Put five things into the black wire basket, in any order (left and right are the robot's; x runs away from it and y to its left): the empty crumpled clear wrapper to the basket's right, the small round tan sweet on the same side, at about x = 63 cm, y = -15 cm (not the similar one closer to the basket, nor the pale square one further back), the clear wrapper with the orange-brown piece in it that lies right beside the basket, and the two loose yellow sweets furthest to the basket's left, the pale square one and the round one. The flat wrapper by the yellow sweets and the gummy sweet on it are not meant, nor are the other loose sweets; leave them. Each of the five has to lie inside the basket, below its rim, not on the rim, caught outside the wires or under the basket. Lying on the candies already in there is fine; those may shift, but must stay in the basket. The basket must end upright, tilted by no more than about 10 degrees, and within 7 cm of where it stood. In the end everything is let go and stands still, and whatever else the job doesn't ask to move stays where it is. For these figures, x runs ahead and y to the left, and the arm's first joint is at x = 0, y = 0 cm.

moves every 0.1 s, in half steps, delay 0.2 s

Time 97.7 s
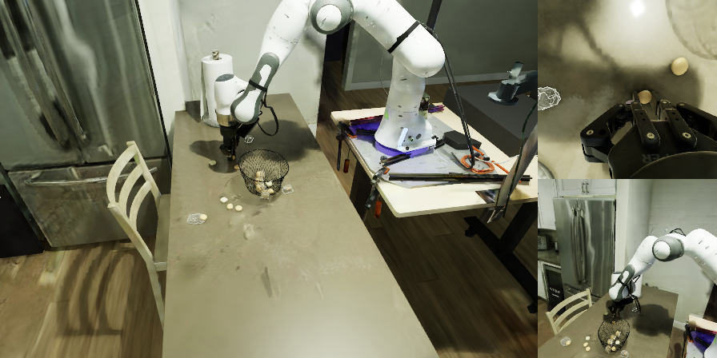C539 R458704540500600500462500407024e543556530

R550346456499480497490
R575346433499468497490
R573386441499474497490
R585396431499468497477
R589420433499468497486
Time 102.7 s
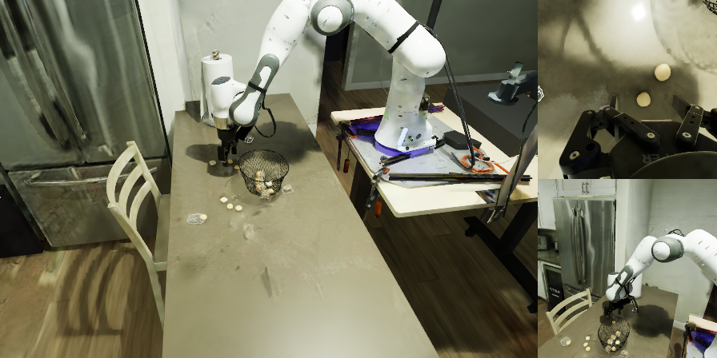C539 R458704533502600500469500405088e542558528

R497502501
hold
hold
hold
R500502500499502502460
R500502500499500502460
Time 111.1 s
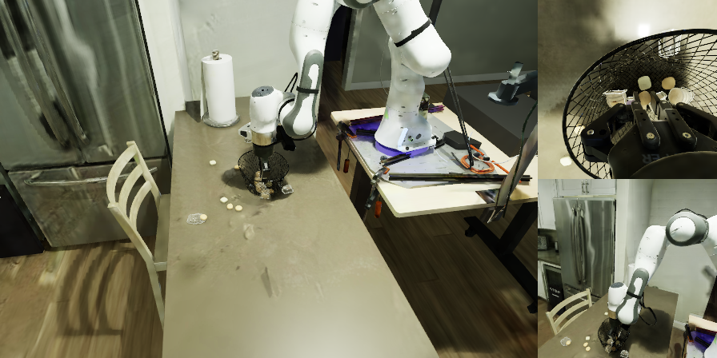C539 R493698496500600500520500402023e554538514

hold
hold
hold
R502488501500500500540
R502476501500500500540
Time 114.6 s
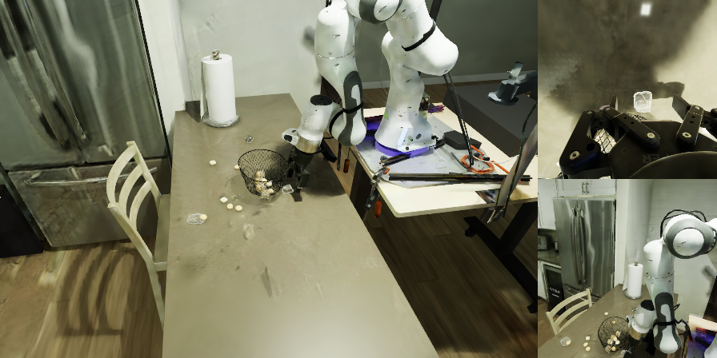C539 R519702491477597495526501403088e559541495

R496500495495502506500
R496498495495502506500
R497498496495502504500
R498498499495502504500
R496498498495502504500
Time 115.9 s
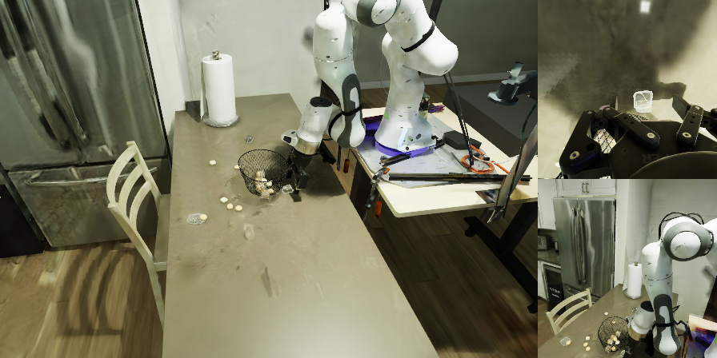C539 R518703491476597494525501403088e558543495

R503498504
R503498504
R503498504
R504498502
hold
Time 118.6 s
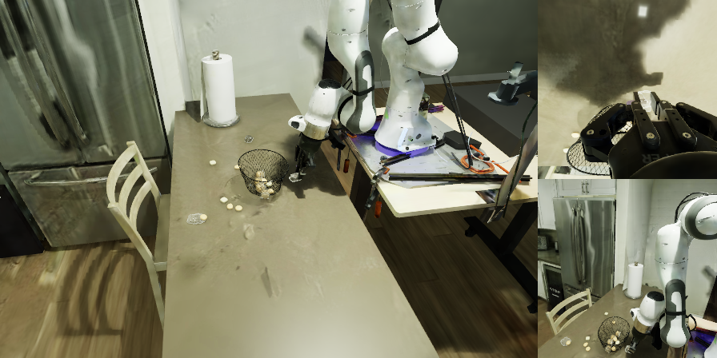C539 R525687491478597494527500404023e571527503

R466380527507488483490
R439416527507488481490
R413444525508488484490
R408474517507490486490
R417518509506490485490
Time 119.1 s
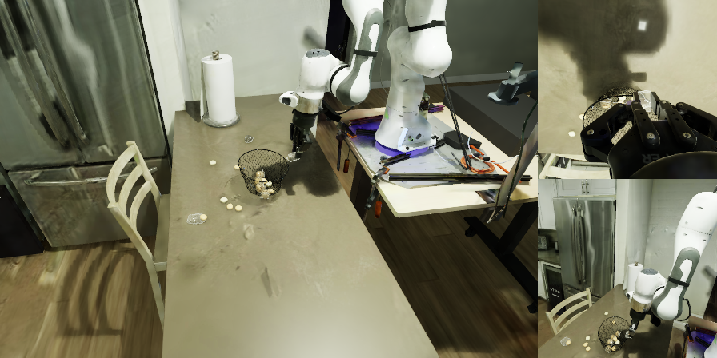C539 R520667494487599495533500406023e589512518

R422550502507490483490
R426574500505492482490
R434592502506492485490
R441600505507492486490e387574475
R450600510506494488490e397574476
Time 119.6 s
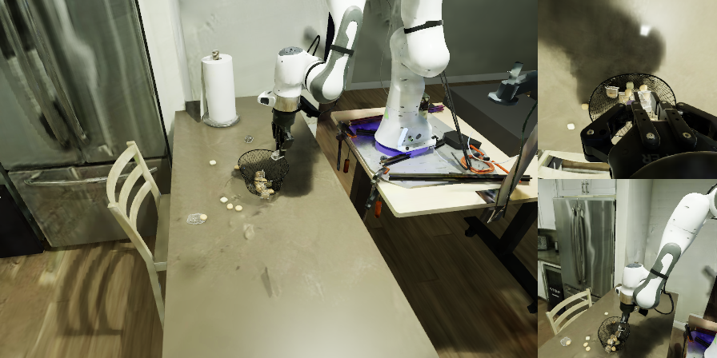C539 R507669496494600497538499407023e581516519

R460574508506494492490
R467566503505496494490
R472556501
R475550501
R477546501
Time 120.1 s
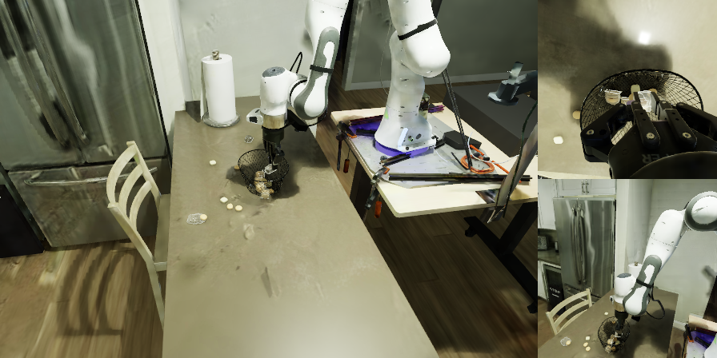C539 R502684496500600498540498409023e566526517

R480538503
R482532504
R482526504
R484524505
R484522505
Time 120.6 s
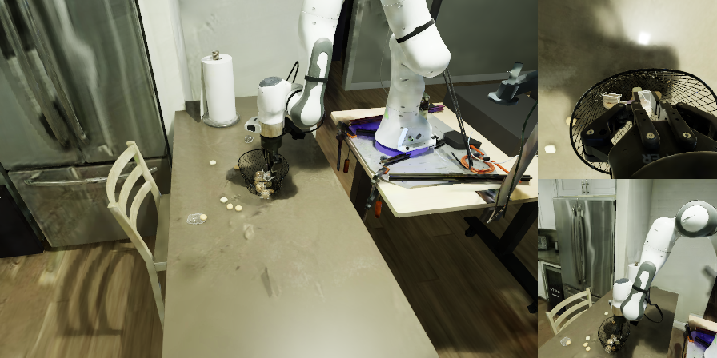C539 R500691496501600497540497409023e560531516

R484522505
R484520505505498503490
R487514504505498503490
R487510504505498503490
R487506504
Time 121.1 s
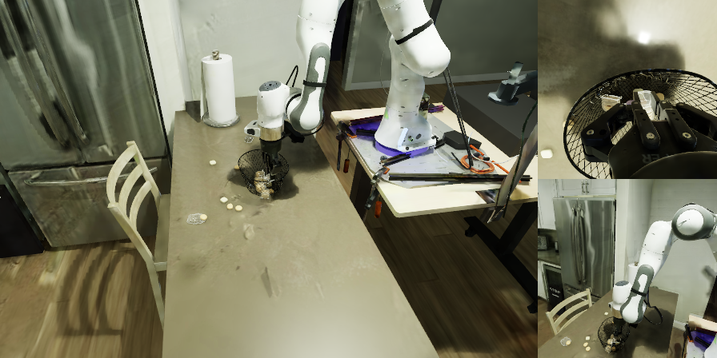C539 R500694496501600497540497409023e558534516

R486504506
R486502506
R487502507
R491502504
R494502503
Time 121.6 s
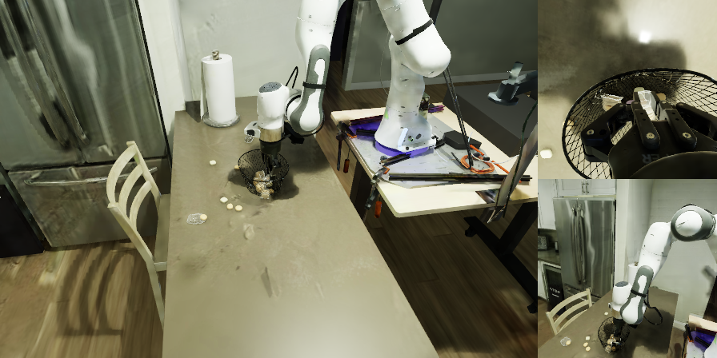C539 R499695496500600498541498409023e557534515

R494502503
R494502503
R494502503
R496502500
hold
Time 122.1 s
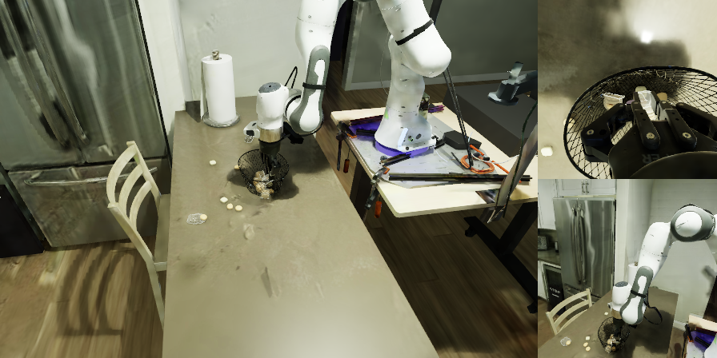C539 R499695497500600499542499409023e557535514

hold
hold
hold
R502486501501502498540
R502474501501502498540
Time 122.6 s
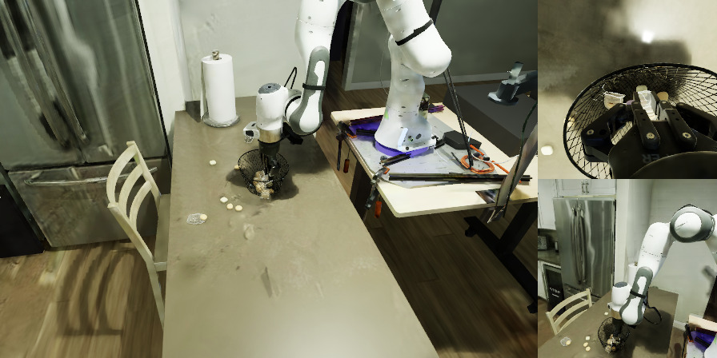C539 R498695497500600499542500409023e557535514

R502446505501502498540
R503418508501500498540
R503382520501504498540
R506354532499506497538
R507344560499512497529
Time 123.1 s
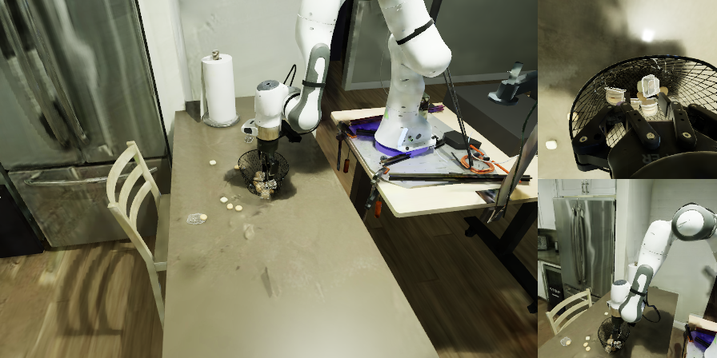C539 R496691496499600500541500409054e560532515

R510344580498518495520
R512376590497520496511
R511408591497518496500
R512436590496516495500
R515462562496510495500
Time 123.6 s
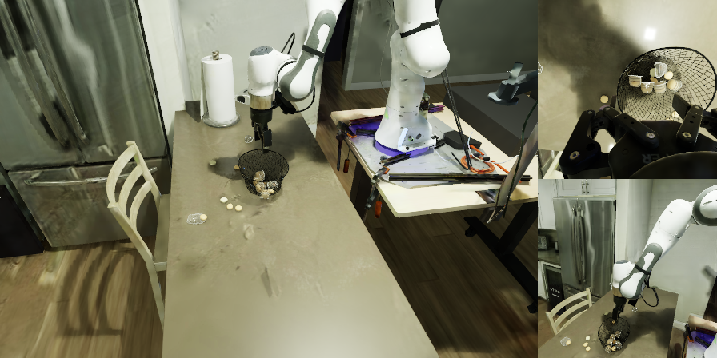C539 R491668508498600501532502405088e572521520

R511478562496512495500
R504486565496512495500
R498490578496516495500
R497490562496512495500
R492498563496512495500
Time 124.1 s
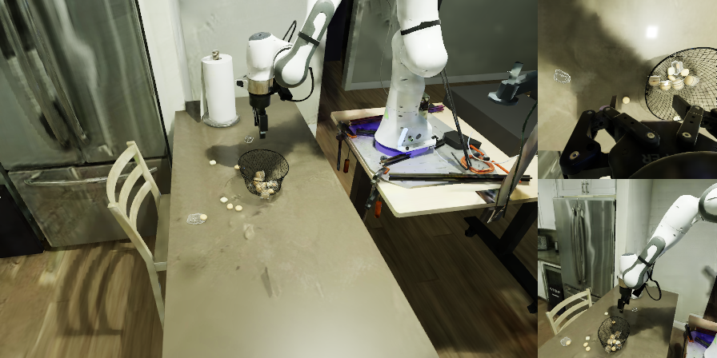C539 R489663523498600502521502402088e576518525

R489510564494512495500
R485520573494516495500
R486520558494512495500
R485528560495512497500
R482534561495512497500
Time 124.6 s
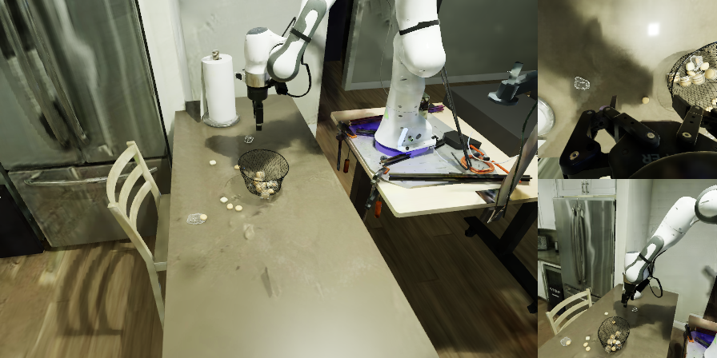C539 R487664537498600502511502401088e574519528

R478540569495514497500
R480532555495510497500
R477538558494510499500
R475544557494512499500
R473552565494514499500
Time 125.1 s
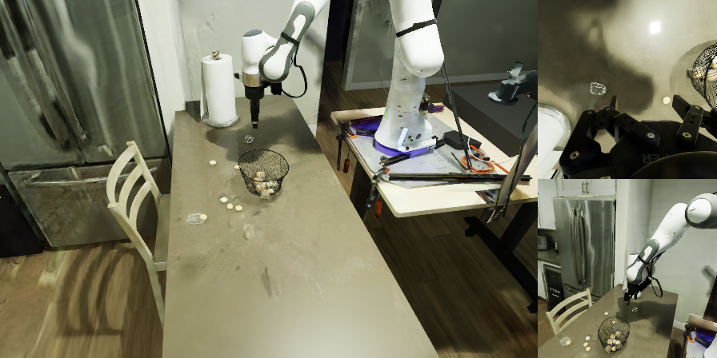C539 R484669549500600502501502400088e568524532

R478542552495510502500
R477550553495510502500
R474554554495510502500
R470562561495510502500
R475550548495508502500
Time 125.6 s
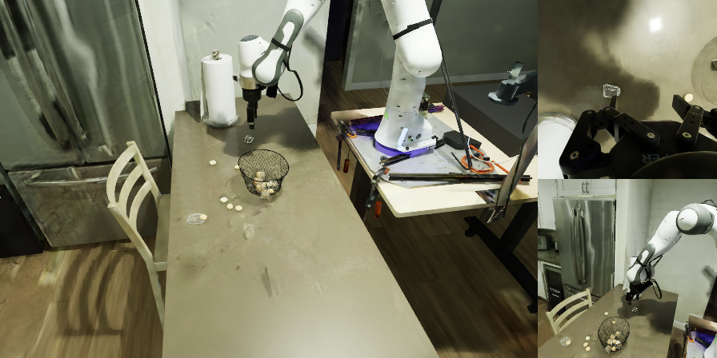C539 R481677561501600502492502400088e561530536

R475558548495506502500
R475564548496504503500
R473570551495502504500
R477558540495502504500
R480558535494500503500
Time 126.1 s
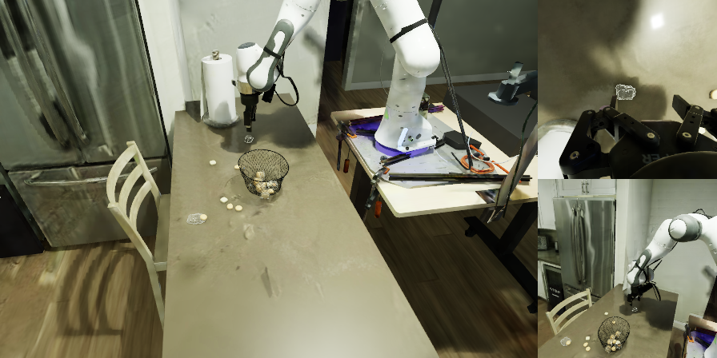C539 R478686571502600502486502401088e555538541

R481554524494498503500
R481550519494498503500
R482544513494498503500
R484538510494498503500
R485532503494498503500
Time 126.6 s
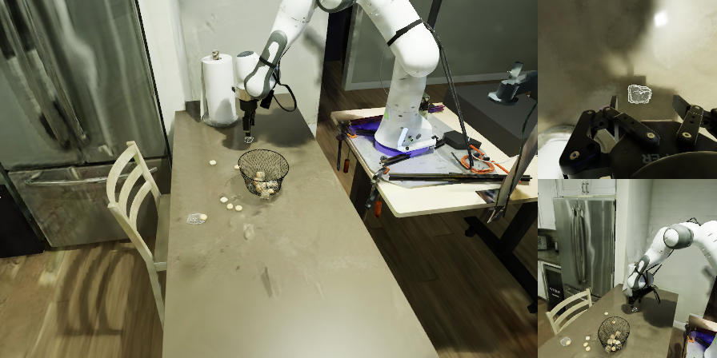C539 R477696578502600502485503401088e550546545

R487528500493498505500
R488524496493498505500
R490524497493498505500
R491524495493500505500
R491522495491500504500
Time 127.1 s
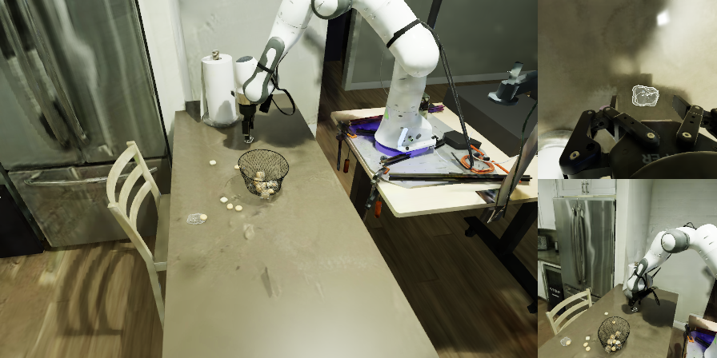C539 R476701580502600503486503401088e547551546

R492516494491500504500
R492510494492498503500
R493506492494498503500
R494504490494498503500
R494502490494498503500
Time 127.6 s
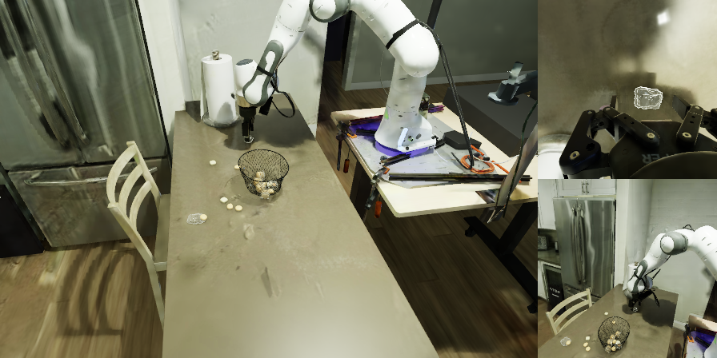C539 R475704580502600503485503401088e546553547

R494502490492498503500
R495502488492498503500
R497504489492498503500
R497504489492498503500
R498504490492498503500
R497504489492498503500
R497502489492500503500
R497502489492500503500
R497502489492500503500
R498502490492500503500
R498502490492500503500
R497502492494498503500
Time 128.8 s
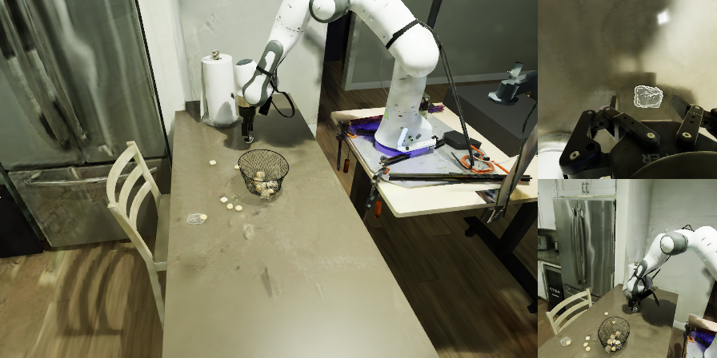C539 R475704580501600503485503401088e546554547

R499502493495498502500
R499502493495498502500
R499502493
R499502493
R499502493
R499502493
R498502495
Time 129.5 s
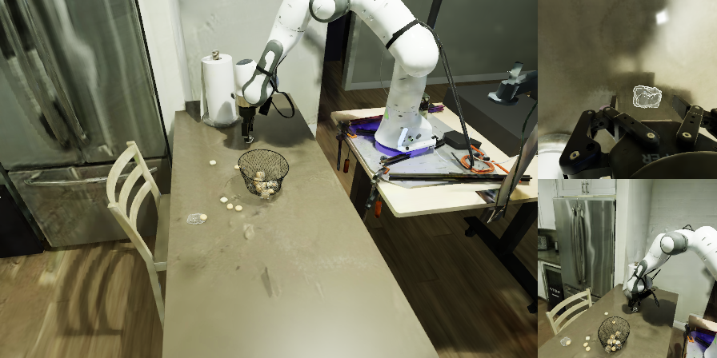C539 R475704580501600502485502401088e546554547

hold
hold
hold
hold
hold
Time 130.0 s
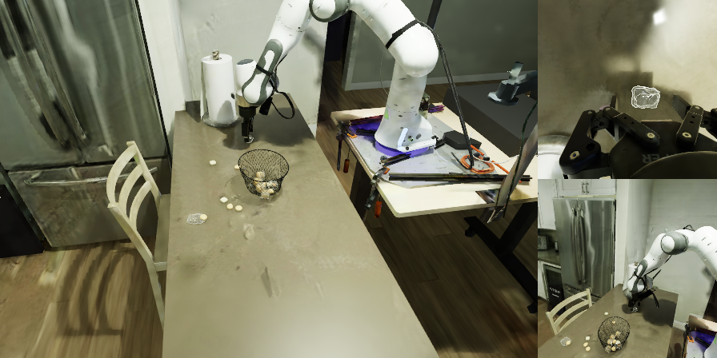C539 R475704579501600500486500401088e547554548

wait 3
R502500501500500500460
R500502500500500500460
R500502500500500500460
R500500500500500500460
R500500500500500500460
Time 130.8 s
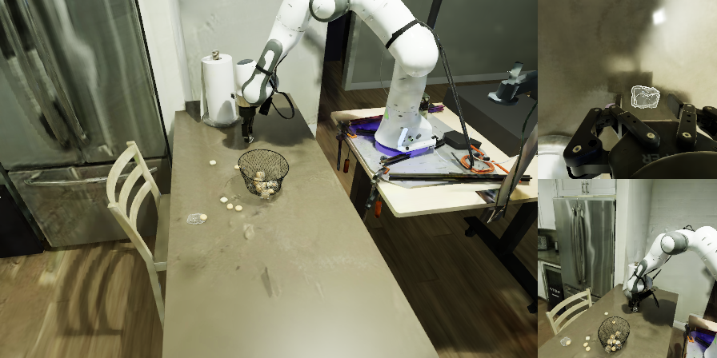C539 R474704579500600500486500401071e547554548

R500500500500500500460
R500500500500500500460
R500500500500500500461
R500500500500500500461
R502482496500500500461
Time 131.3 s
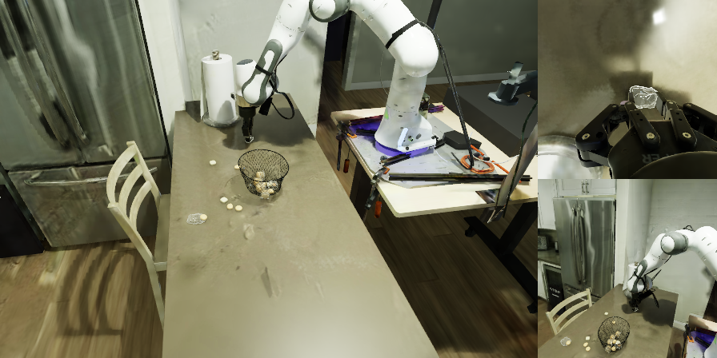C539 R474704579500600500486500401039e547554548

R501466494
R506438476
R510410460
R523388429
R538374400499498497490
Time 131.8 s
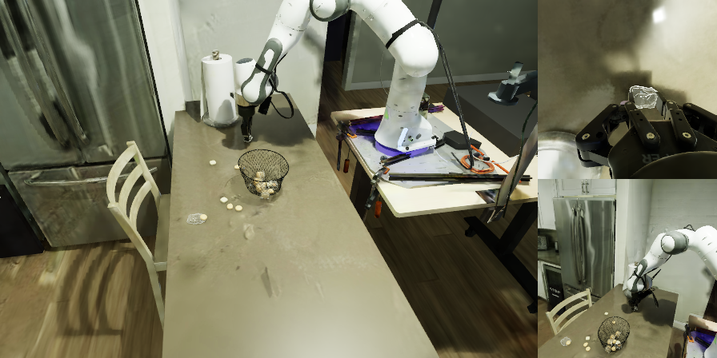C539 R473702579499600500486500401039e547552547

R550376377500498496490
R552406403
R559412400501498494490
R559428411503498495490
R557432412503498495490
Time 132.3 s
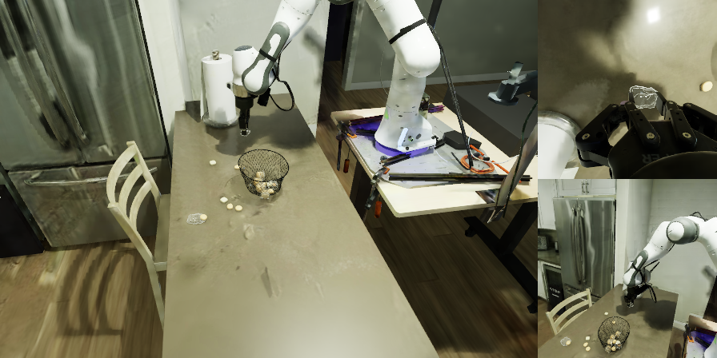C539 R472686562498600499490498400039e554539539

R555434411503498495490
R549446435503500495490
R547450434505500496490
R548454433505498496490
R549454419505496496490
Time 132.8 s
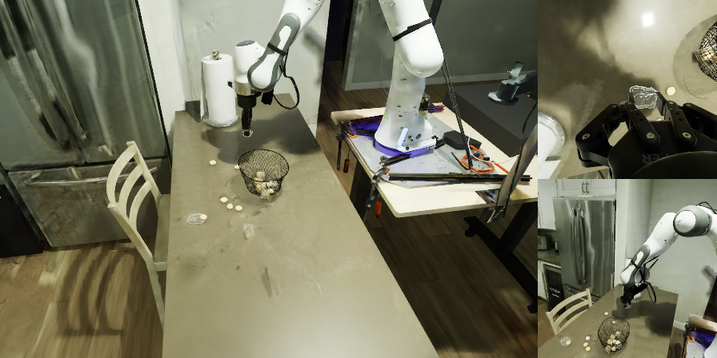C539 R476677547498600498493498400039e560531532

R544460437505498496490
R544462433505498496490
R546464429505498496490
R547464418505498496490
R542468436
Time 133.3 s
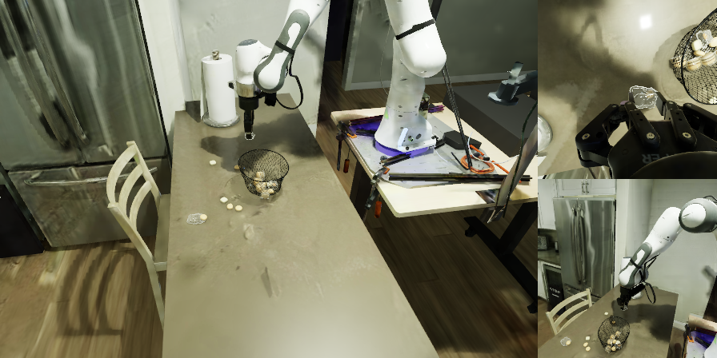C539 R479673533498600498497498400039e564527527

R544474433505498496490
R544478433
R545482422505498496490
R540484440
R539494437
